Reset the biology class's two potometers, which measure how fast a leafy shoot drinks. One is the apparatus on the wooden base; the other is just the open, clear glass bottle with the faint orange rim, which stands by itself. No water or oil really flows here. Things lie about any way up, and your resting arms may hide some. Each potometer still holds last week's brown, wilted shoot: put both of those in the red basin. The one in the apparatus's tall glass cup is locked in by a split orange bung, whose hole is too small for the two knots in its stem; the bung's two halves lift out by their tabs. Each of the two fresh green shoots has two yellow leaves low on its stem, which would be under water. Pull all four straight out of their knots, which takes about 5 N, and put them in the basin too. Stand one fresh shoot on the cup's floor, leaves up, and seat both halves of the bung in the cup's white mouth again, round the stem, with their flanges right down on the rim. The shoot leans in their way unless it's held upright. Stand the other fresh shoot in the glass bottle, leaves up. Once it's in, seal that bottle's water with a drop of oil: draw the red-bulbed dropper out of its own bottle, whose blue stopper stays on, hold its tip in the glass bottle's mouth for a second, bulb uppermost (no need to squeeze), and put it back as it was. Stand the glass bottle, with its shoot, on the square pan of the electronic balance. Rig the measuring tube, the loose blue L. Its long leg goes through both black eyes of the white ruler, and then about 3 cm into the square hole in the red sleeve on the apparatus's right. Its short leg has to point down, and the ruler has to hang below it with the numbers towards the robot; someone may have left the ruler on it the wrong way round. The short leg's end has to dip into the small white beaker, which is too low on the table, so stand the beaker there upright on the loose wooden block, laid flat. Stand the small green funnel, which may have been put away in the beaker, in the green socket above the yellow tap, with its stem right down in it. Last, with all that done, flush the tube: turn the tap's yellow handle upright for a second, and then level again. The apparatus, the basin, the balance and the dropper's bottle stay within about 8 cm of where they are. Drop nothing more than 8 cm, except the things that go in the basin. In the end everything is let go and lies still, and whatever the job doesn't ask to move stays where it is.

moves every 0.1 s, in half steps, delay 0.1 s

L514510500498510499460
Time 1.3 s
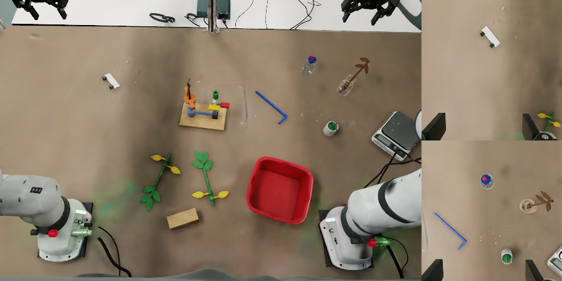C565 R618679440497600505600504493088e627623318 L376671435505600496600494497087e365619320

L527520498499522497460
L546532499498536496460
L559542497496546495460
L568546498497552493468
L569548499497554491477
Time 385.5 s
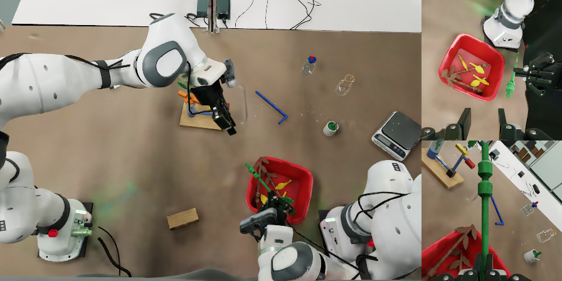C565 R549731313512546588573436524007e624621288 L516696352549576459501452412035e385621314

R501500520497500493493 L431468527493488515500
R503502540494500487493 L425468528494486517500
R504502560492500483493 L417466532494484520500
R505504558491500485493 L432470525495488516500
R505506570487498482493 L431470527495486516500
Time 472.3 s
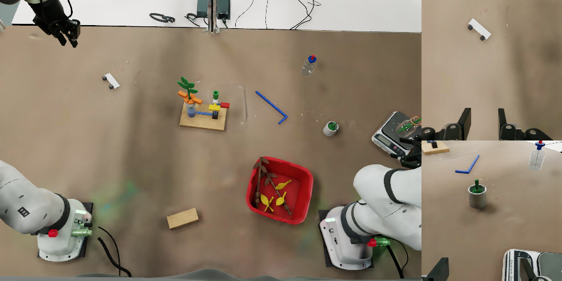C565 R675764369436558550560497580078e654626311 L387683422500600500598500481035e357618306

R426484515489492488500
R429484521490494489500
R431486529490496489500
R422488540490496486500
R436488533492498490500
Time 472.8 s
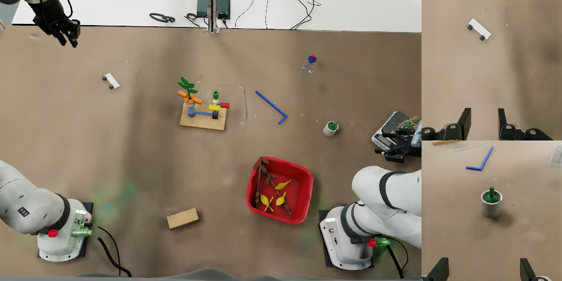C565 R661763374438566542554498584078e642622307 L387683422500600500598500481035e357618306

R435486539492496490500
R439486539492498490500
R441486543492498490500
R445488541494496491500
R463488528494498494500
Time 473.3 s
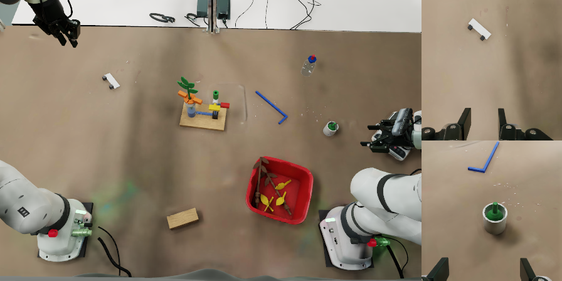C565 R649763381441572536551499586078e635621305 L387683422500600500598500481035e357618306

R470490524496500495500
R476490523
R474490522497500498500
R475490520
R477490521497500498500
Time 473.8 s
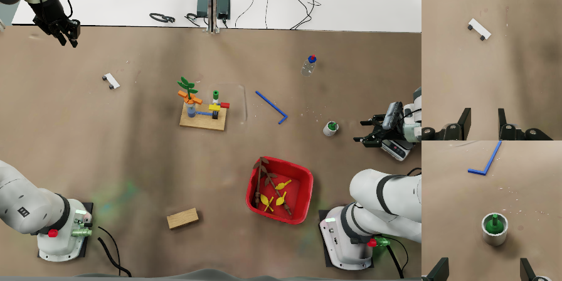C565 R643763385442575533549499587078e633621305 L387683422500600500598500481035e357618306

R481488521
R481488521497500498500
R481488521
R486488522
R490488520
